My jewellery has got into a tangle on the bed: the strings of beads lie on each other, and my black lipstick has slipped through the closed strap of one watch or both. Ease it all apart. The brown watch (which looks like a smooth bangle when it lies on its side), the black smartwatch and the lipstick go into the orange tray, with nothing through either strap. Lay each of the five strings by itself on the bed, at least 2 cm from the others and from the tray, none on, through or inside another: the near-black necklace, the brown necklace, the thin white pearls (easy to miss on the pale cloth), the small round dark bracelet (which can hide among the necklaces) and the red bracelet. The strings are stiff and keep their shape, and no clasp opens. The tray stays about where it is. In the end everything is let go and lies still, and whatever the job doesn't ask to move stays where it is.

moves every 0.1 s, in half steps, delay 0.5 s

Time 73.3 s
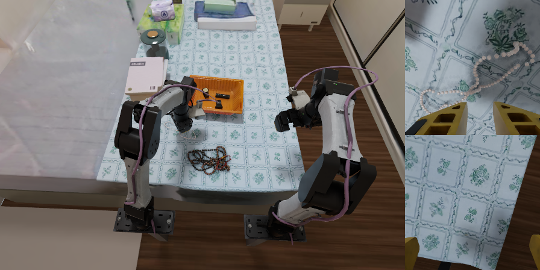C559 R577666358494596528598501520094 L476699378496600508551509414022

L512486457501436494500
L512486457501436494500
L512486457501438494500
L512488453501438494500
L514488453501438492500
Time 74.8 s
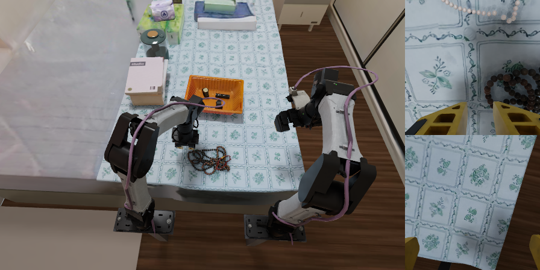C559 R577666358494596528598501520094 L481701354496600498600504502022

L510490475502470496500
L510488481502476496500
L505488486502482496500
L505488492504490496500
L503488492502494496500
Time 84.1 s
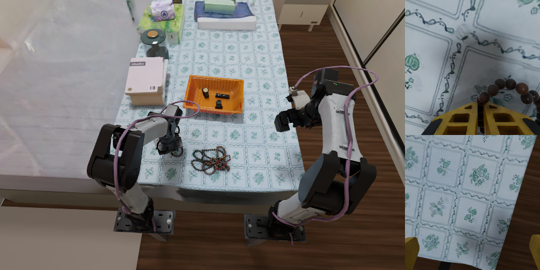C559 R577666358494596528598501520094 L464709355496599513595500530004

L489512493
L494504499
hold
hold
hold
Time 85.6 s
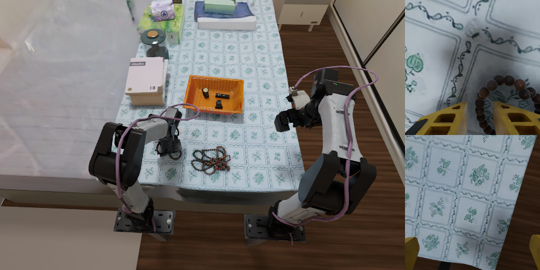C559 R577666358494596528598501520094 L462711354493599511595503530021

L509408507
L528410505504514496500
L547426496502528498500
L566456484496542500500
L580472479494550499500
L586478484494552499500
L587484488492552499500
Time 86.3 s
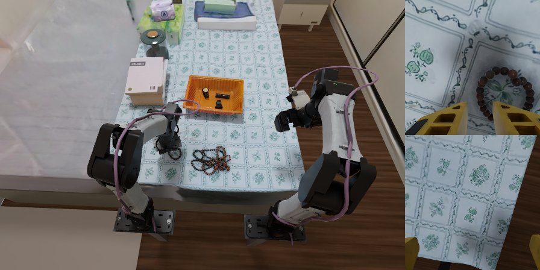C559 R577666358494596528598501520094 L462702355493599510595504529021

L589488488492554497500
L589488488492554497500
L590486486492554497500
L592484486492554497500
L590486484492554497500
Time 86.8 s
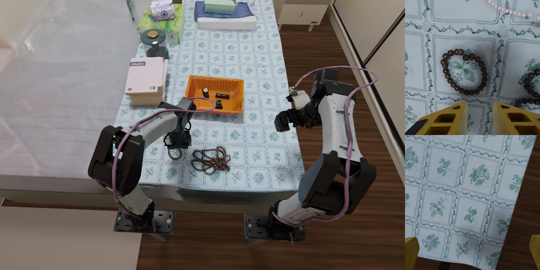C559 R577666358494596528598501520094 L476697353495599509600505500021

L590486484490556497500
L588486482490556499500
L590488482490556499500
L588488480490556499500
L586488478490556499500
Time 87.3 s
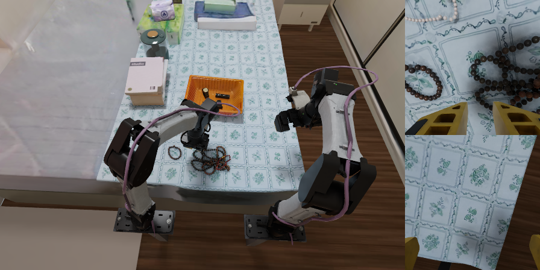C559 R577666358494596528598501520094 L493696351497600506594505466021

L572504479490548499500
L558518479490540499500
L534536483492526499500
L521542488494516497500
L517536494499508494500
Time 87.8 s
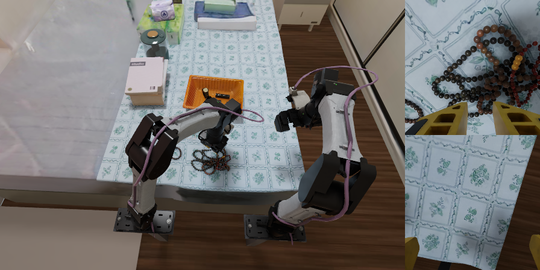C559 R577666358494596528598501520094 L510695350497600503576504435021

L515536491499506494500
L515534493498504496500
L515530493498504496500
L515528493
L513520491
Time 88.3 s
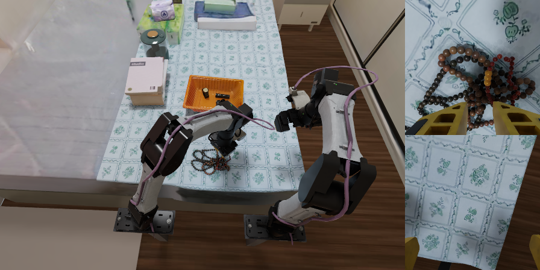C559 R577666358494596528598501520094 L516700348496600500565502424021

L513520491
L511522491
L511524489
L509520489
L511514489
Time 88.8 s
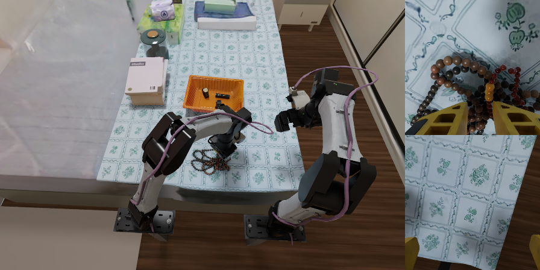C559 R577666358494596528598501520094 L516705348497600500564502423021

L511508489
L509508489
L509508489
L509508489
L509506489
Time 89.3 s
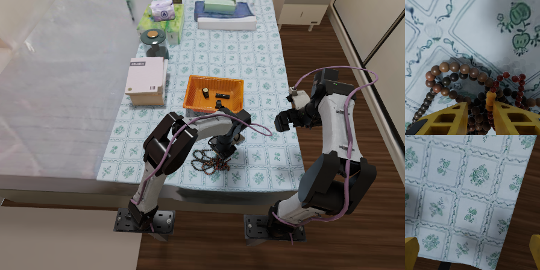C559 R577666358494596528598501520094 L516707348497600500564502423021

L505504490
L502502496
hold
hold
hold
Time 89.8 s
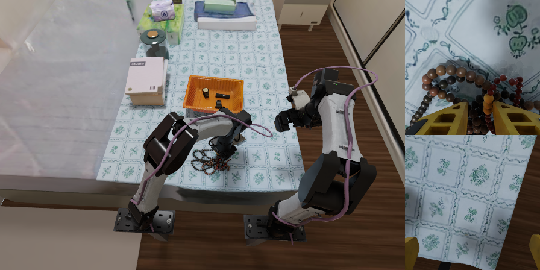C559 R577666358494596528598501520094 L517708348498600500564501423021

L500500502500500500494
L500500502500498500494
L500500502500498500489
L500498502500498500491
L500498502500500500493
L500498500500500500495
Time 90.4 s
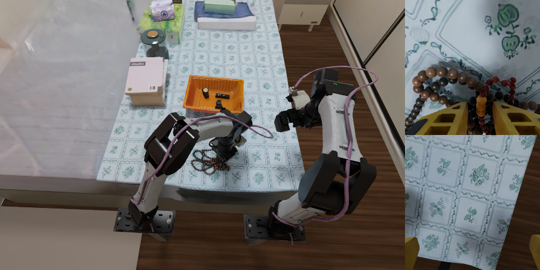C559 R577666358494596528598501520094 L518708347498600499563500423020

hold
hold
hold
hold
L500488500500500500504
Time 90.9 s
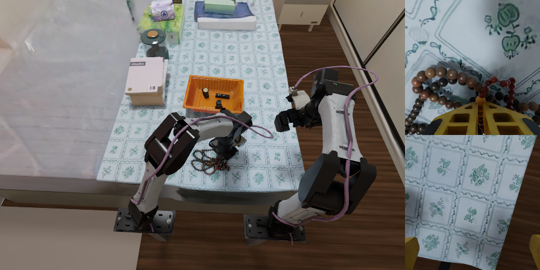C559 R577666358494596528598501520094 L518708347498600499563500423002

L500480500
L502464500
L504448502
L504436502
L500428500
L496442498
L496454498
L496464498
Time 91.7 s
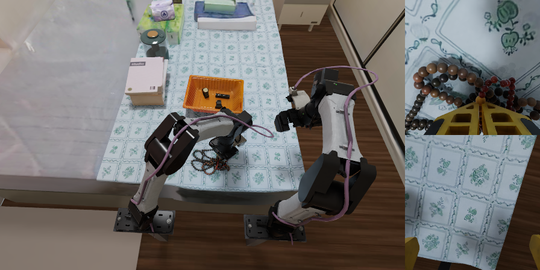C559 R577666358494596528598501520094 L518706347497600498563500423001

L500466500505500494500
L504466502505500492500
L506466503507500493500
L504470502505500492500
L504480502505500494500
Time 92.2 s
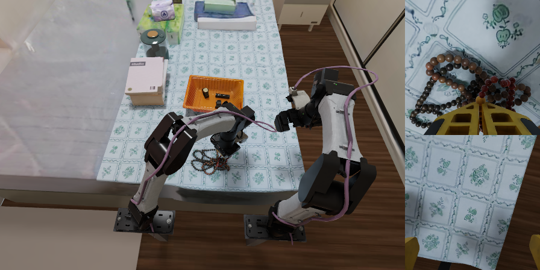C559 R577666358494596528598501520094 L517701347495600497563500422001

L502492502
hold
L500504502
L500504502
hold
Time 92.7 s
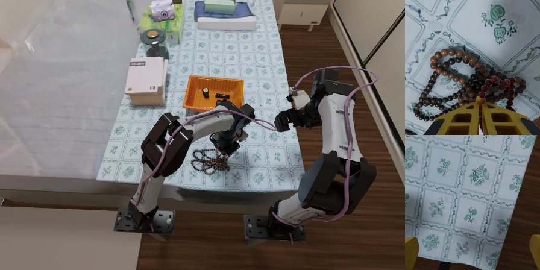C559 R577666358494596528598501520094 L518697347499600499563500423001

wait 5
L498506520498514500500
L494510542496528498500
L492516562494540497500
L487526573492548499500
L484536567490554501500
L484534561488558501500
L487532559488560499500
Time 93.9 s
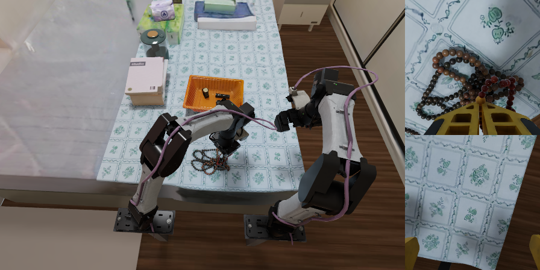C559 R577666358494596528598501520094 L518696349501600500559499419001

L486530561488562499500
L485532559486562499500
L483534555486562499500
L483530529486546501500
L482534518486542503500
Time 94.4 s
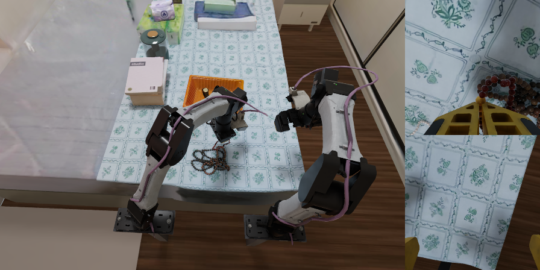C559 R577666358494596528598501520094 L517698366504600498534497406001

L487536513484538503500
L491538515486534501500
L487548505486522503500
L485550491486512505500
L489548487488506503500
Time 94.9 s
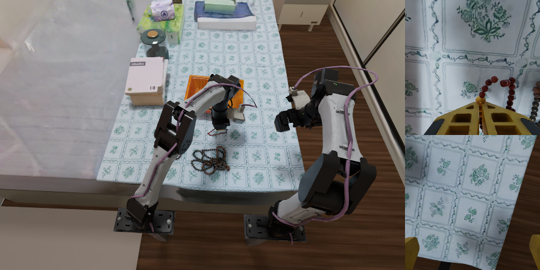C559 R577666358494596528598501520094 L515700378505600496504495400001

L493548487488504503500
L493550487488502503500
L495550489490500503500
L493552489490500503500
L491556487490500503500
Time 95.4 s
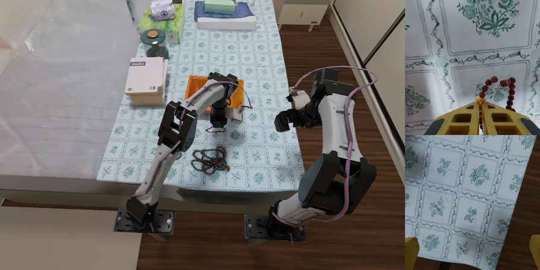C559 R577666358494596528598501520094 L515703382505600493491494401001

L493548487490500503500
L493542489490500503500
L495534491490500501500
L493534489490500503500
L493534489490500503500
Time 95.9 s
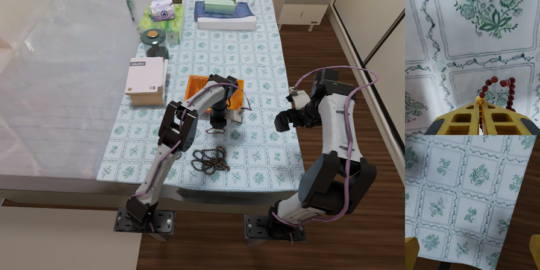C559 R577666358494596528598501520094 L515707382505600493490494401001

L493534489490500503500
L493530489490500501500
L495518493494500501500
L496506496
hold
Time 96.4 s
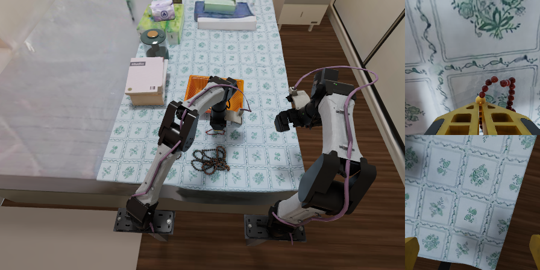C559 R577666358494596528598501520094 L515708382505600492490493401001

hold
hold
hold
hold
hold
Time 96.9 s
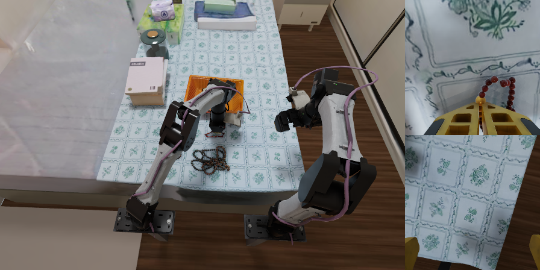C559 R577666358494596528598501520094 L514712381504599489490489401001

R500500500502500500494 L498502498498500500521
R500500500502500500494 L498500498498500500521
R498500500500500500488 L498500498500500500515
R498500500500500500488
R498500498500500500488 L500502504
R500500498500500500488 L500502504
R500500498500500500488 L500502504
R500500500500500500488 L500502504
R500498500500500500488 L500502504
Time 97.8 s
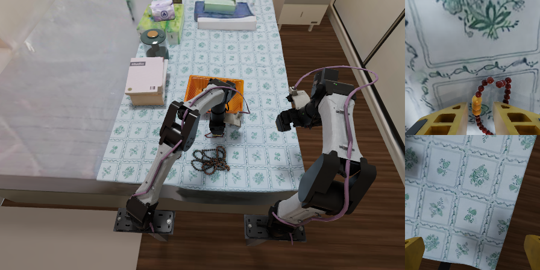C559 R577666358494596528598501520079 L514711380504599487489488401022

R500500500500500500488 L500502504
R500500500500500500488 L500502504
R500498500500500500488 L500502504
R500500500500500500488 L500502504
R500500500500500500488
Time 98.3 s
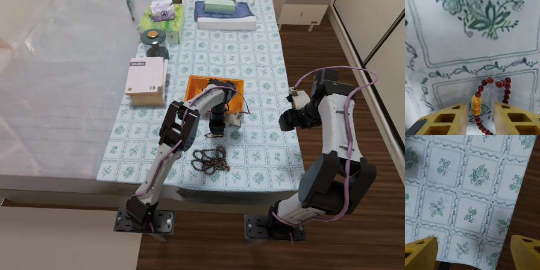C559 R577666358494596528598501520057 L514711380504599488489488401022

R500498500500500500488
R500498500500500500488
R500498500500500500493
hold
hold
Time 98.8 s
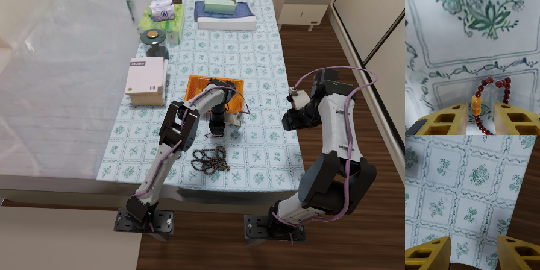C559 R577666358494596528598501520034 L514711380504599488489488401022

hold
hold
hold
hold
hold
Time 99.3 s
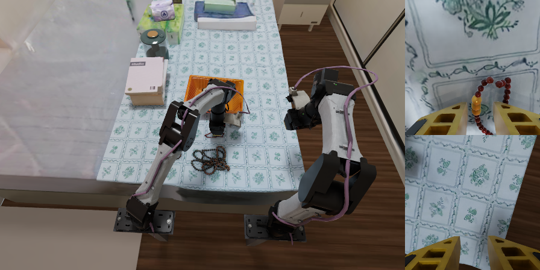C559 R577666358494596527598501520023 L514711380504599488489488401022

hold
L498486500
L498470500
R478510498498500500500 L496440502
R458520498496502500500 L494412503504500498500
R456524496 L494410503
R446532493494504497500 L468416497504490498500
R442536493492508495500 L442416493504482498500
R430540494492508495500 L426406493508474497500
R450532495494508495500 L446410501513478495500
R452532496494512495500 L449418505515476493500
R446536497494512495500 L447430503515474493500
R432546496492510495500 L432434496511472495500
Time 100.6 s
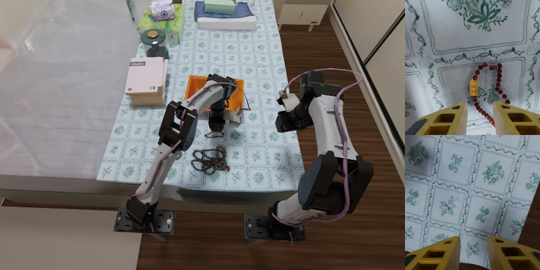C559 R567670357493597522598502521023 L511705379503599486492486401022

R446542495492510495500 L445434505513474495500
R450546497490512495500 L445430509515474493540
R446550497488512495500 L444432503514474495540
R432558496486510495500 L432430496513472495540
R448550495488510495500 L444434501513476495534
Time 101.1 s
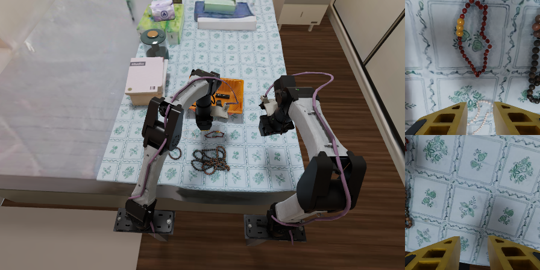C559 R553676355494598518598502521023 L496697377505599487506487401022

R448550493490512495500 L444434503514476495525
R446548493491512493500 L442436499512474497509
R432556492489510493500 L430436494512472497500
R446550493488508495500 L442438497512476497500
R448544499490510495500 L438436494512476497500
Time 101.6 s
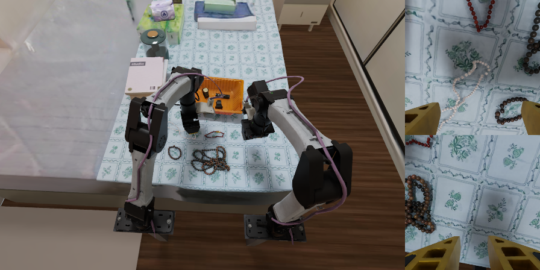C559 R540683355496599511598502520023 L483690376507599491522490403086

R442538503494512495500 L436436492510474497500
R425542503494510495500 L425436487510470499500
R442536501494508495500 L441442489508476499500
R456530502494508495500 L443440487508476499500
R464526503496508498500 L439440484508476499500
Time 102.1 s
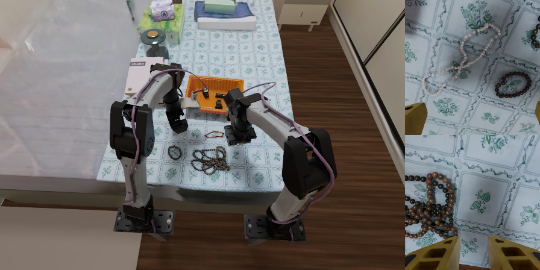C559 R529691352498600503599501516023 L471684376509600496536493407093

R460526502496508498500 L425436483508472499500
R466524497494504497500 L439440484508476499500
R480518498496504498500 L443440485508478499500
R492512499 L449442485508480499500
R498508500 L449438487510480499500
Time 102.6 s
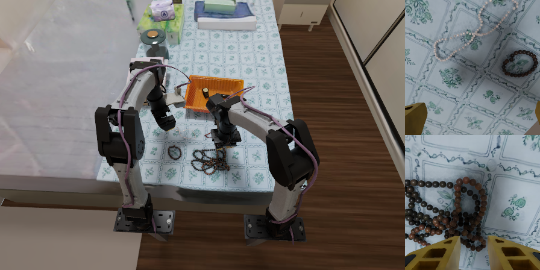C559 R517696353500600500599500513023 L457679375510600500550495413093

R498508500 L451436491512480497500
R498508500 L466436497514486499500
R498508500 L476440498514488499500
R498508500 L482444496512490499500
R498508500 L482444496512490499500
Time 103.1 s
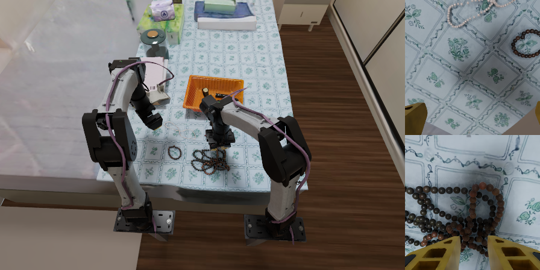C559 R513698352500600498599500512023 L444676372510600500563494422093

R500504500 L482444498512492499500
L486446499512492499500
L486448499512492499500
L488450497512492499500
L490450499512494499500
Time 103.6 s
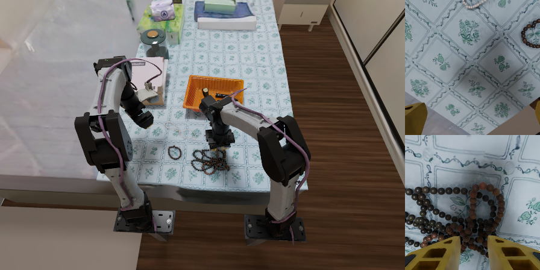C559 R513699352501600497599500511023 L437673372509600502568495427093

L496452500512496499500
L500454500512496499500
L502456500512498499500
L504456500512498499500
L504456500512498499500
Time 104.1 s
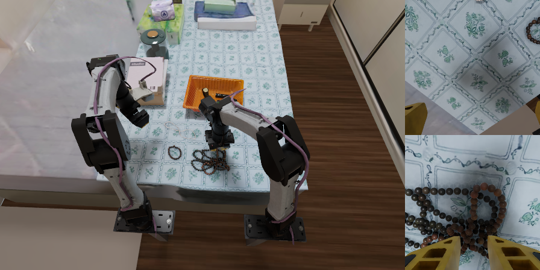C559 R513699352501600497599500511023 L433671371509600503571495430093

L504456500512498499500
L504460500512498499500
L502474500508498499500
L502490500
hold
L500506502
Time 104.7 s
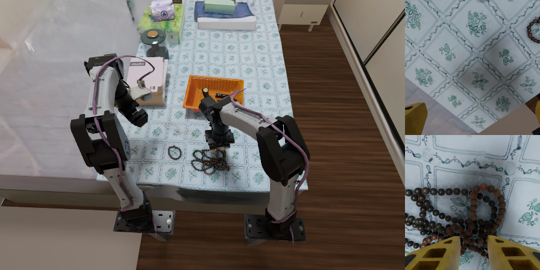C559 R513699352501600497599499511023 L433669371509599505572497430093

L500506502
L500506502
L500506502
L500506502
L500506502
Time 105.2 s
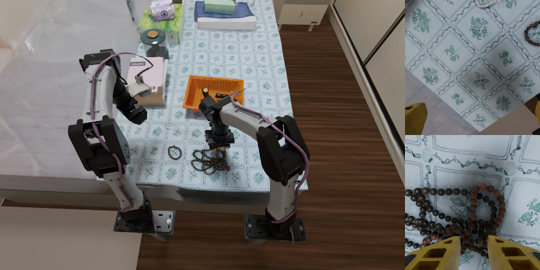C559 R513699352501600497599499511023 L434664371509599509572499431093

L500506500
L500506500
L500506500
R496516500 L500506500
R494532499 L500506500
R494544499 L500506500
R496552496 L500506500
R496546496 L500504500
R496538496
R496532498
R498532496
R501532494
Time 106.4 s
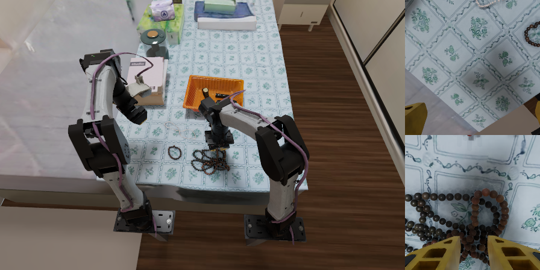C559 R512703353501600498599500511023 L434665371510599508572499431093

R501532492
R501532492
R501530494
R501526492
R501520492
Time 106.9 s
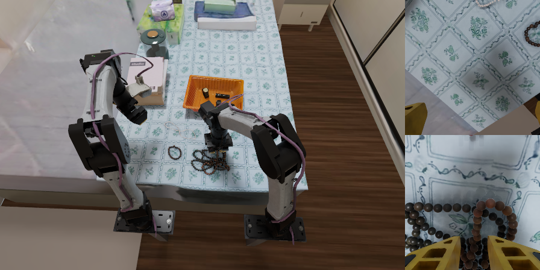C559 R512707353500600499599500511023 L434665371510599508572499431093

R501516492
R503516492
R503514490
R503516490
R503514490
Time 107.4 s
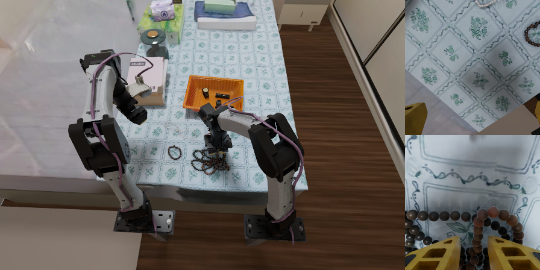C559 R512710353500600499599500511023 L434665371510599508572499431093

R501508494
hold
hold
hold
hold
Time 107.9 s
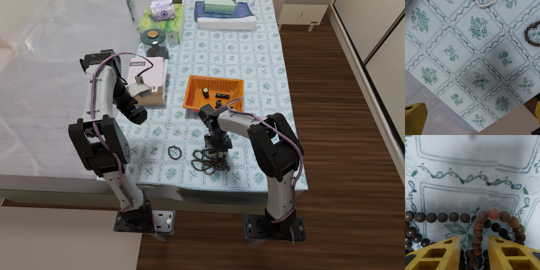C559 R512711352501600498599499511023 L434665371510599508572499431093

R500500500500500500494
R500500500500500500494
R500500500500500500489
R500500500500500500491
R500500500500500500493
R500500500500500500495
hold
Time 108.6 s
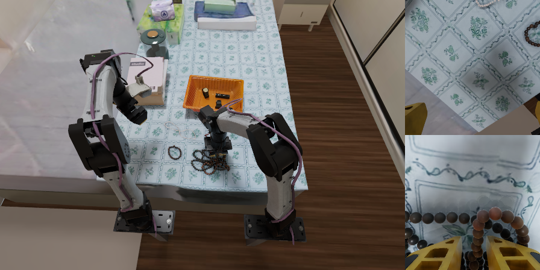C559 R512712352501600497599499511017 L434665371510599508572499431093

hold
hold
hold
R500490500
R500480500
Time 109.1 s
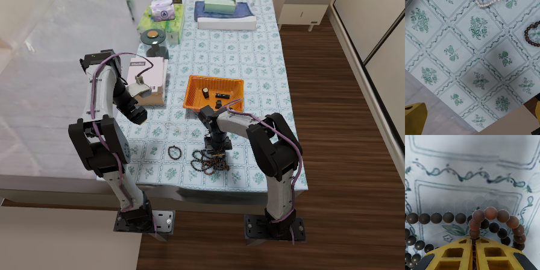C559 R512712352501600497599499511001 L434665371510599508572499431093

R500464500
R498448502
R495430506
R495418508
R497430506
R500446502
R500462498
R500470500
R498470504
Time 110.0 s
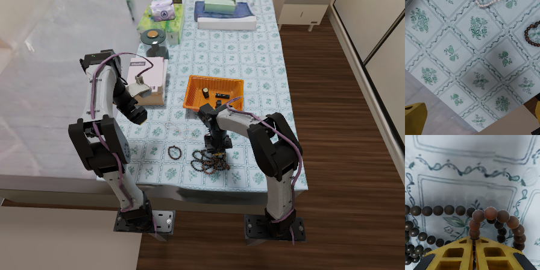C559 R512707352502600496599498511001 L434665371510599508572499431093

R495472508506500503500
R495478508506500503500
R498490504
hold
R500504500
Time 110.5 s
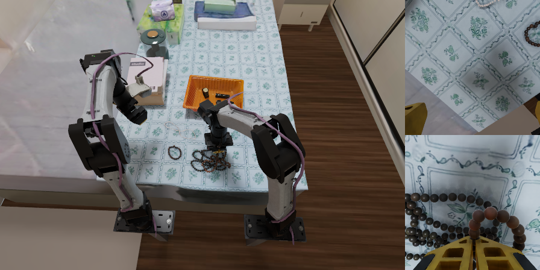C559 R513703351503600495599498511001 L434665371510599508572499431093

R500504500
R500504500
R500504500
R500504500
R500504500
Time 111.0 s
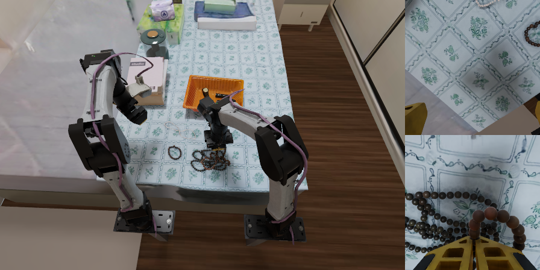C559 R512700352501600498599499511001 L434665371510599508572499431093

R500504500
R500504500
hold
R520506500498500502500
R542508500
R568510498496500504500
R586506500497498506500
R576498503499496508500
R570498504501494510500
R572502503499492510500
R574504499497492510500
R580504499497492510500
R578504499499492512500
R571504496499490512500
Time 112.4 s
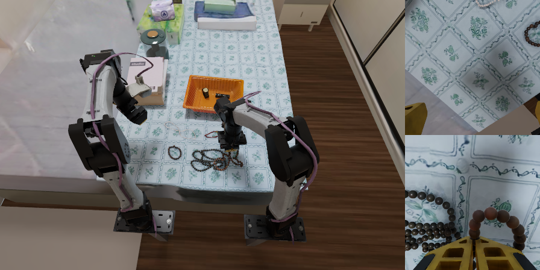C559 R527702353502600496600499508001 L434665371510599508572499431093

R559510495499490510500
R543516496499490510500
R530520497499490508500
R516516495499492508500
R506520497499494508500
